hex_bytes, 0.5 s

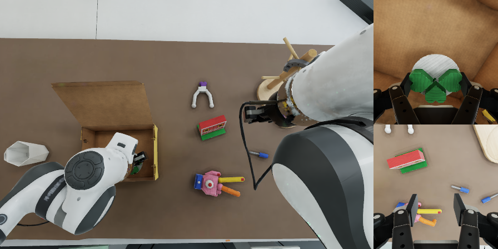R 203 480 90, -1 100 1, 100 1 4, 50. L -182 704 -34, -1 100 -2, 91 1 41, 76. Camera 751, 2 99 15, 100 -2 0

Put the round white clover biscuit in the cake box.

8008008008008008006D17D68058BC800800800959
